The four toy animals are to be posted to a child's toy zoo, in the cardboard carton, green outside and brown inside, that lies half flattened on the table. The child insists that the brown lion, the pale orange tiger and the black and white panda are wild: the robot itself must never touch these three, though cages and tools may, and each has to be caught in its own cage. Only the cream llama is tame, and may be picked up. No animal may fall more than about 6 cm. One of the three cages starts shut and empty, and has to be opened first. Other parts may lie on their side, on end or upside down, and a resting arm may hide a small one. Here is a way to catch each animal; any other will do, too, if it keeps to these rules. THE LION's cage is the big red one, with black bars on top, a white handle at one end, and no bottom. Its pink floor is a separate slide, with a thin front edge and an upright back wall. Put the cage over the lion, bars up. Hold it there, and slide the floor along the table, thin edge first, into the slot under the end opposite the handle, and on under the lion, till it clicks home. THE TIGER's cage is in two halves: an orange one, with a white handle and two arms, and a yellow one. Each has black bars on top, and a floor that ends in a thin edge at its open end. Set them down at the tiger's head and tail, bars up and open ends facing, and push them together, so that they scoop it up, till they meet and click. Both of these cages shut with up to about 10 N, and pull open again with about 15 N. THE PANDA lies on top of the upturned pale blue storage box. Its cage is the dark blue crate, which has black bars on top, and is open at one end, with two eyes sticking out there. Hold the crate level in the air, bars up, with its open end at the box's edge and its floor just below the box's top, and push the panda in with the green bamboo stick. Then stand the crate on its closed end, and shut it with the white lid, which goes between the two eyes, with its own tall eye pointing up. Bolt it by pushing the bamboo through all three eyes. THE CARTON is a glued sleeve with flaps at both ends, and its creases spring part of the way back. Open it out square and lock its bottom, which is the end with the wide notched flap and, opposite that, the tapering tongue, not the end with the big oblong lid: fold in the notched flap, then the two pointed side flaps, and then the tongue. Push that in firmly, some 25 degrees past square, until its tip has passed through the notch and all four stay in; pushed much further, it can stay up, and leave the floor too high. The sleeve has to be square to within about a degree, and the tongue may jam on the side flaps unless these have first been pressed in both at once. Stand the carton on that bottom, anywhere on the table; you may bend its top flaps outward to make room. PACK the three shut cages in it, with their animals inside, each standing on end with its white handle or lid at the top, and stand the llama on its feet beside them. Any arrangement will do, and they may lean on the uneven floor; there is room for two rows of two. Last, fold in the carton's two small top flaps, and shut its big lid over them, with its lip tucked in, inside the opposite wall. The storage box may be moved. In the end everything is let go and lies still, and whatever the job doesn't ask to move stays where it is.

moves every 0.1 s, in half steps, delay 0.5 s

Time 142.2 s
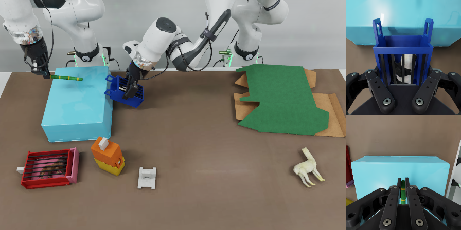C554 R387675419494600500492499600011e380587537 L454701424450587495490501600079e577596476

hold
L524488503502490500490
L550476505500482500490
L578462506498476500490
L572466506496480498490
L582468492492472496490
L583472478492462496490
L579476460494452500490
L575480448494444502490
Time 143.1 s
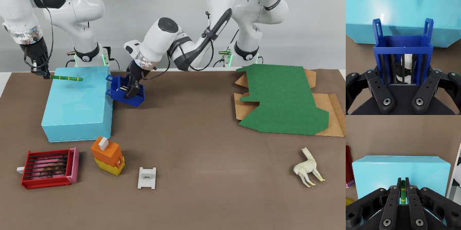C554 R387674419494600500492500600011e380587537 L456699424449586494484497599079e579594479

L572482438494442502490
L566484436494442502490
L560484438494444504490
L556482439494444504490
L556482439494444506490
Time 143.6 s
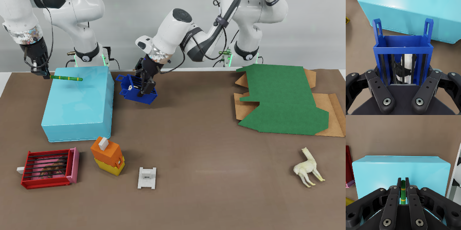C554 R387674419494600500492500600011e380587537 L470695420452586482464499593079e582588489

L556482441494444506490
L556482439492446506490
L554480437492446506490
L554482433488448506490
L554482429486448506490
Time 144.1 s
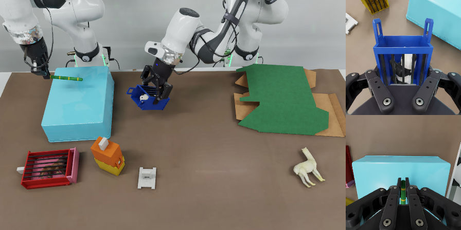C554 R387674419494600500492500600011e380587537 L481694407461584464433501575079e583587493

L554486425480448505490
L554488423476448503490
L552492421472450503490
L548494417470452503490
L546496415470454505490
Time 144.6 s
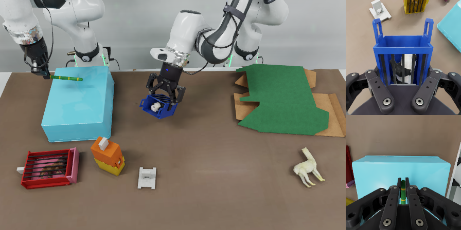C554 R387675419494600500492500600011e380587537 L493693395474581447411501546079e585587493

L544502411470454505490
L544506409468454505490
L542508407468454505490
L538510409464458503490
L534510413462462503490
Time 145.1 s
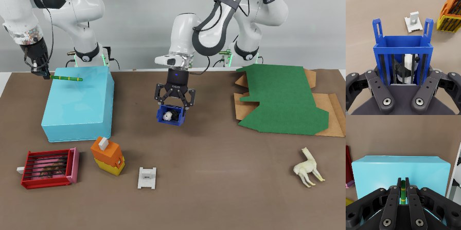C554 R387675419494600500492500600011e380587537 L504692385490572431402504518079e584587492

L528512419456470499490
L522514423452474497490
L516514428448480493490
L512516432444482491490
L510516432444484489490
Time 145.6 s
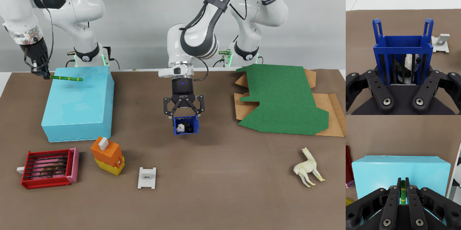C554 R387675419494600500492500600011e380587537 L516693373512559420401504488079e581589487

L508516434444486489490
L500522440452492493490
L491524446460496495490
L485520454470500497490
L481514461476502499490
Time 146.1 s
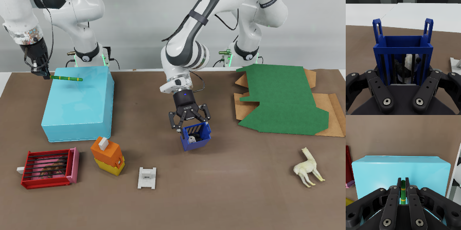C554 R387675419494600500492500600011e380587537 L525697363531531410405505469079e573596479

L479508467482504500490
L477506473484506502490
L477504475486506502490
L479506477486508502490
L479508477486508502490
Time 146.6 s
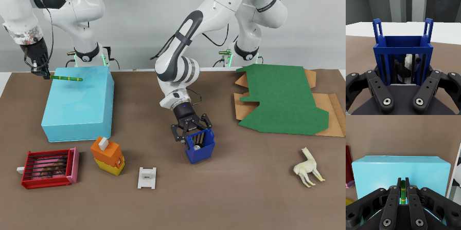C554 R387675419494600500492500600011e380587537 L528703359538517409407504462079e566603472

L479508477486508502490
L479508477486506500490
L479508477488506500490
L479508477488506500490
L479508477488508502490
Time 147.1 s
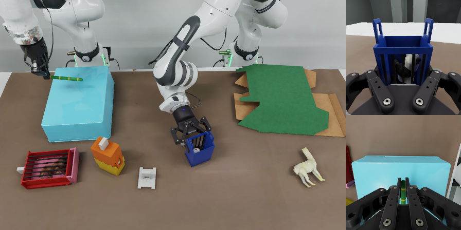C554 R387675419494600500492500600011e380587537 L527705358538515409408504462079e565605470

L481508477490508502490
L482506482492506502490
L486506488494504500490
L490504494
L494506498
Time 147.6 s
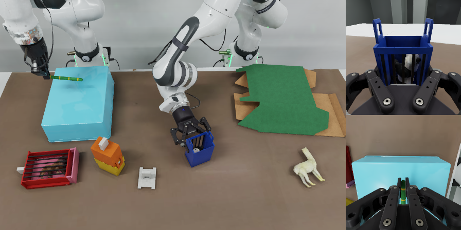C554 R387675419494600500492500600011e381587537 L527705357537513408407503463079e564607470

L498506502
L500506502
L502506504
L502506504
L502506504
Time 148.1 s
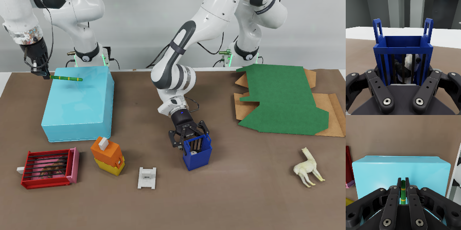C554 R387675419494600500492500600011e381587537 L525705355535509407407501465079e562608469

L502506504
L502506504
L502506504
L502506504
L502506504502500500514
L502506504502500500508
L502506504502500500508
L502504502502500500507
L504488498
L504476494
L502472494
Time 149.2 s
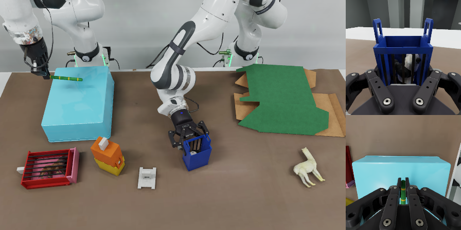C554 R387675419494600500492500600011e381587537 L524705355535509407406501465080e562609468

L502472494
L502476496
L502484498
L502492500
L493496526
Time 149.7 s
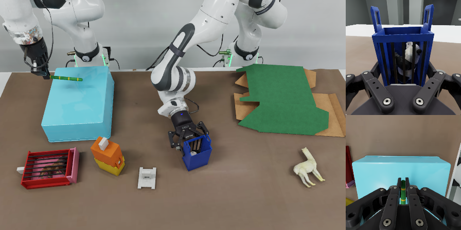C554 R387675419494600500492500600011e381587537 L524709356535511407406502465087e562609468

L485498550
L476496573
L476494589
L460496573516502502500
L447500549532508505500
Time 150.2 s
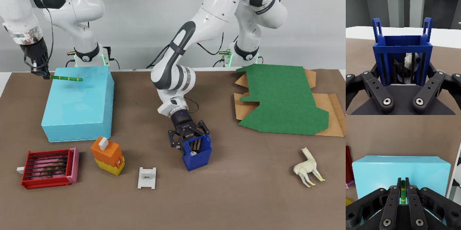C554 R387675419494600500492500600011e381587537 L524706355535510407406501465087e562608469

L439502520544510507500
L438500502552512505500
L438498482554514507500
L435500472554514507500
L433504462554516507466
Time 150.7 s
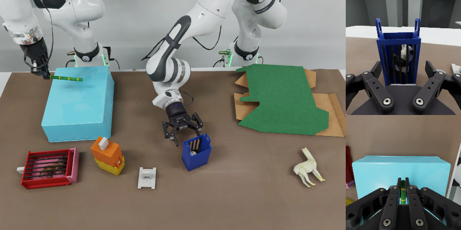C554 R387675419494600500492500600011e381587537 L516706366532514406405501468087e562606472

L429508458554516507466
L427510454552516507467
L425512450552516507483
L421520444552518509500
L420526438554518509500
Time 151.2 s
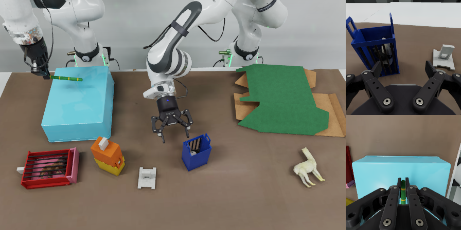C554 R387675419494600500492500600011e381587537 L505704364522544413403505478087e568602473

L435530450538514509500
L437532450536514509500
L439532458534512509500
L439528462536514509500
L453524469526510507500
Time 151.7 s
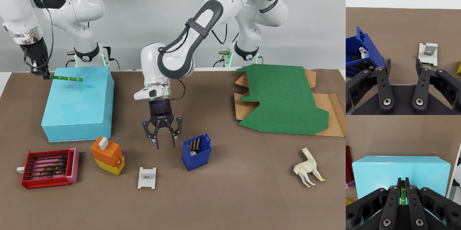C554 R387675419494600500492500600011e381587537 L495700357512570429401506488053e571604468

L459524471524508505500
L463524477522506505500
L464522481522506505500
L464522483520506505500
L468522483520506505500
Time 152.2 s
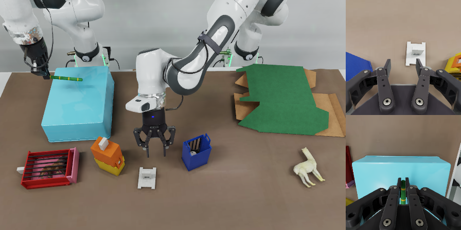C554 R387675419494600500492500600011e381587537 L487701349504582443400503497053e571612459

L468524483520506505500
L468522483520506505500
L472524487518506504500
L476524491514504504500
L480524495512504504500
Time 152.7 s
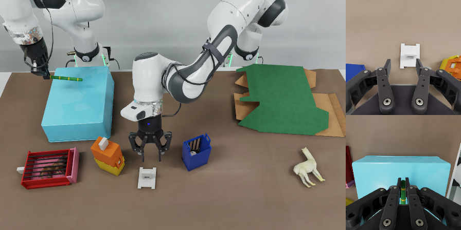C554 R387675419494600500492500600011e381587537 L484701346502587450400502500053e570618455

L484524500510502502500
L486522504510502502500
L486520504508502502500
L486518502506502502500
L490514500
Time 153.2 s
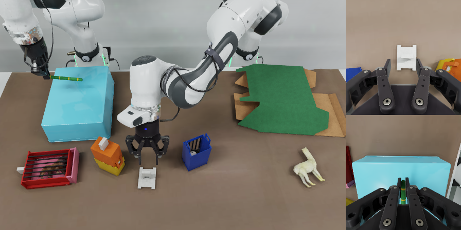C554 R387675419494600500492500600011e381587537 L482701343501589454400501501053e569622452

L492508500
L496502500
L498496502
L500494502
L502496502
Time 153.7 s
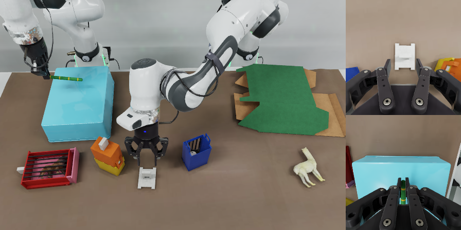C554 R387675419494600500492500600011e381587537 L481703344499590457400500502053e568624451

L504498502
L506498502
L506498500
L506498500
L506498500
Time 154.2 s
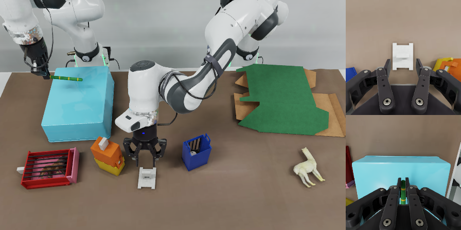C554 R387675419494600500492500600011e381587537 L480704344499591458400500502053e568625451

L506498500
L504512494
L502524490
L500524490
L494532488
L490536486
L488536484
L484528484
L482526482
L483522480
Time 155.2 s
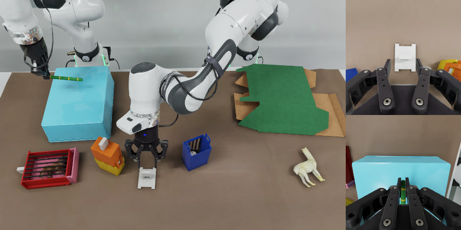C554 R387675419494600500492500600011e381587537 L482706343500591458400501501053e568626451

L483524478
L483524478
L483526478
L483522480
L482516482
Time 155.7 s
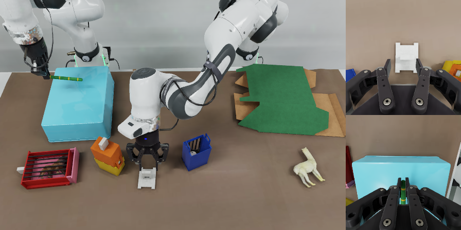C554 R387675419494600500492500600011e381587537 L482710342501591459400502501053e567628450

L484510484
L484508486
L486506486
L486506486
L488508488
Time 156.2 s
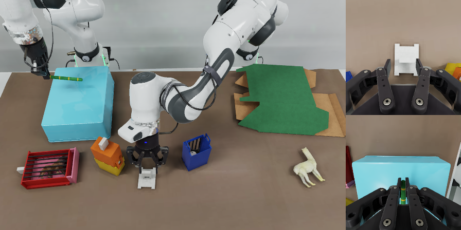C554 R387675419494600500492500600011e381587537 L482713341501591459400502501053e566631449

L492508490
L496504494
L498500496
L502496498
L502494498
